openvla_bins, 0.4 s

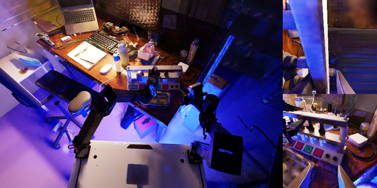R 258 -20 863, -40 -62 67, 91 -34 23, 46. L 83 -157 926, 14 -82 55, -1 -56 -83, 38. Camera 839, -1 -56 -83

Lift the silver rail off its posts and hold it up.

128 128 128 128 128 128 131 129 124 131 128 128 128 107
